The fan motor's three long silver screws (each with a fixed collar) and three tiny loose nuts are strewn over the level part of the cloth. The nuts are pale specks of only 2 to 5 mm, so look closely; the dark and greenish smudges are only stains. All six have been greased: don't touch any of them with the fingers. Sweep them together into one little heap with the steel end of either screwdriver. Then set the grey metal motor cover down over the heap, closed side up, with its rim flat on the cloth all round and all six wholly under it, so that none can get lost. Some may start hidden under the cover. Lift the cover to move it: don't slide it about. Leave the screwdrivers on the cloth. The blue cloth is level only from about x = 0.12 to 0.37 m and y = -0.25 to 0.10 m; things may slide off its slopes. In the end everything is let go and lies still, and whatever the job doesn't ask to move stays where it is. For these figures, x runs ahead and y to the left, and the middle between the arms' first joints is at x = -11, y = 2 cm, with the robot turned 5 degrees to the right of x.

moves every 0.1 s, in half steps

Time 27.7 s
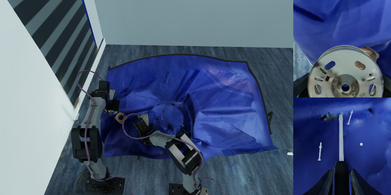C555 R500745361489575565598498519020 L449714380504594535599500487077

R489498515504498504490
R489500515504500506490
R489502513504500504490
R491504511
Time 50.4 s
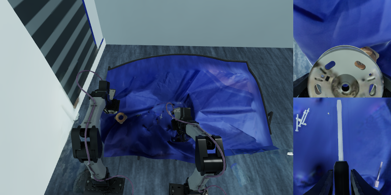C555 R554743366485586550596500529020 L449714380504594535599500487077

R492510504504494504490
R492510504504494504490
R494514504502494504490
R494518502502494504490
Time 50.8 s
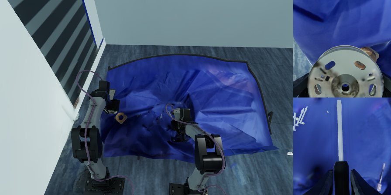C555 R554745367485585550596500529020 L449714380504594535599500487077

R494514502502494504490
R494508502502494504490
R494502504504494504490
R494498504504494504490
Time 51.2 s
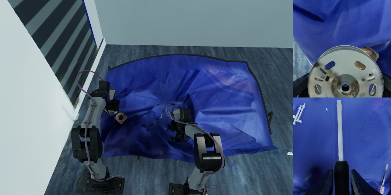C555 R554747367485585550596500529020 L449714380504594535599500487077

R494498502502494504490
R494498500502494504490
R494498500502494504490
R494500500500494502490
